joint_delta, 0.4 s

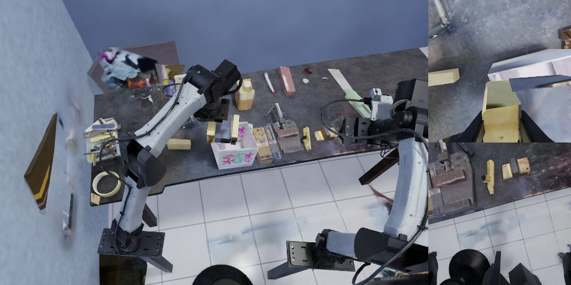R joints -13 77 99 -85 -7 -10, 275 -350 311, 48 3 -88, 0 -100 -3, 98. L joints -37 122 134 -88 -9 -33, 370 63 221, 28 -3 -96, -6 -100 1, 25. Camera -142 26 927, 51 3 -86, 7 -100 0

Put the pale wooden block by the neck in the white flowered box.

L463534565477467399475
